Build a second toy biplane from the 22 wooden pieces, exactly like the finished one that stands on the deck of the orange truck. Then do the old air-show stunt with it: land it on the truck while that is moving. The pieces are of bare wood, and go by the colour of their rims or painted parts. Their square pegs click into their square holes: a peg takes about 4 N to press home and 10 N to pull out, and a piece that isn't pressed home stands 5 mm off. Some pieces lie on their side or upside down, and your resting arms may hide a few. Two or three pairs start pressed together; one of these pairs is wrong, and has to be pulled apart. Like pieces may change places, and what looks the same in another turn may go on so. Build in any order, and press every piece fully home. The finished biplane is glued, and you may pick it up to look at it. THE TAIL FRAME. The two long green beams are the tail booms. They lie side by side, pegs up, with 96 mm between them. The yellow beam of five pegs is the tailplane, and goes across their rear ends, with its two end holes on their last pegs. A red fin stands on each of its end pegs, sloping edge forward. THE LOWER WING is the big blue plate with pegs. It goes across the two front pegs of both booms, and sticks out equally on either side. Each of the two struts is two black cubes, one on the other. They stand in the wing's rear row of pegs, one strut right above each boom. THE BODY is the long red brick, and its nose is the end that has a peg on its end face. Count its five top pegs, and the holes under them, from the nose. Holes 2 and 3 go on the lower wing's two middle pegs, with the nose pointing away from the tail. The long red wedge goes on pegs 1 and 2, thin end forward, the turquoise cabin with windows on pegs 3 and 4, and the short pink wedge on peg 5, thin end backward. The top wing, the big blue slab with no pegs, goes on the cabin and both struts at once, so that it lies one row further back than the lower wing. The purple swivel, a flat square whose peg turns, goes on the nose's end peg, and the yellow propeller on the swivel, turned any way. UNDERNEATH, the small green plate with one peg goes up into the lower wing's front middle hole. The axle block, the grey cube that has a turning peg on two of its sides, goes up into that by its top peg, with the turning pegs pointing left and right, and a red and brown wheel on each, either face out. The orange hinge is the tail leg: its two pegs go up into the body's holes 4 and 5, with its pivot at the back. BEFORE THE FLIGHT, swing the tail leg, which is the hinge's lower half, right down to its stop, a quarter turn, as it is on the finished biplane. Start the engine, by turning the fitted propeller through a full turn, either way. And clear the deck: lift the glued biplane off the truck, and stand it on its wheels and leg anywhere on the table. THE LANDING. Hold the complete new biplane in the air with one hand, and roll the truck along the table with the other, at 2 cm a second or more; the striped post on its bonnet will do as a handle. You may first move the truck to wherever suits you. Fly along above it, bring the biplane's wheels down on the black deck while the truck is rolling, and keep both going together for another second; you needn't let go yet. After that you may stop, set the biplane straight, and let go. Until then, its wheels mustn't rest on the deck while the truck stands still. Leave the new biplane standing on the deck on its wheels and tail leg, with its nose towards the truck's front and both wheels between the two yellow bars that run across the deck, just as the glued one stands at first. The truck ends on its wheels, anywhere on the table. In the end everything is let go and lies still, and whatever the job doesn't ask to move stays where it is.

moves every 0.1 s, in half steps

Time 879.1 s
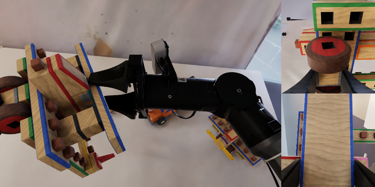C553 R477564304401508511509600504063 L448556291576492564507600504031

hold
hold
hold
hold
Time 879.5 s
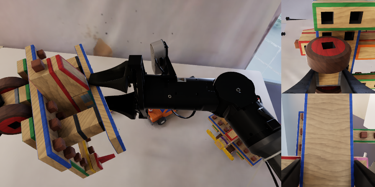C553 R477565305401509510509600504063 L448557291576493564507600503031

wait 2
R500498500500502500490
R502498502 L498498500
R505498505500504500490 L496496499502500500490
R507496509 L494496497
R507496509 L494496499
R505496507 L496496499
R507498507 L496498499
